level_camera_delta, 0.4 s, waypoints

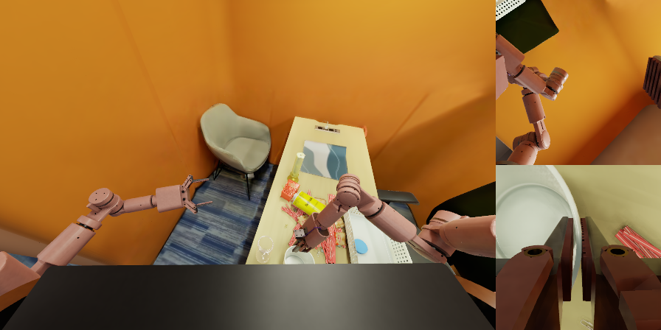R 190 695 194, -26 96 -12, 1 13 99, 5. L -143 510 347, 97 0 23, -19 -57 80, 81. Base. Camera 795, 0 73 69, 100 0 0

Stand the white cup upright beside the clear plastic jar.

R501523501500501500526 L500500500500500500501
